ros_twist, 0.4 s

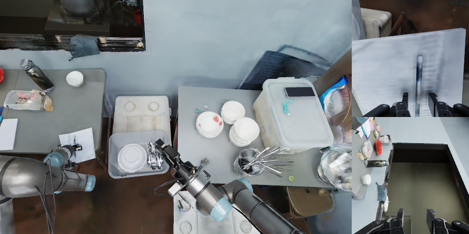R 436 -2 403, 76 65 0, 0 0 100, 39. L 613 497 -94, 54 7 -84, -15 99 -1, 35. Camera 173 8 1143, 45 -9 -89, -5 -100 8

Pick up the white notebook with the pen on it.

right_twist: {linear: {x: 0.000, y: 0.000, z: 0.000}, angular: {x: 0.00, y: 0.00, z: 0.00}}
right_gripper: {position: 0.039}
left_twist: {linear: {x: -0.079, y: 0.000, z: 0.096}, angular: {x: 0.42, y: -0.15, z: -0.17}}
left_gripper: {position: 0.035}
